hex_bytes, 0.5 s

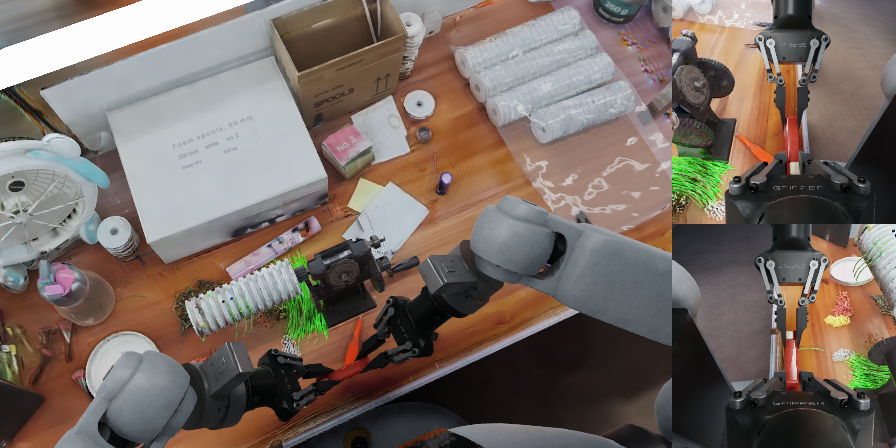R 37 911 122, -60 69 -40, -39 18 90, 16. L -3 912 104, 69 70 17, 40 -18 -90, 15. Camera 1018, 0 94 35, 100 0 0

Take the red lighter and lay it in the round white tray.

8048078098067FA80097A7FB8057FF800800800FFF
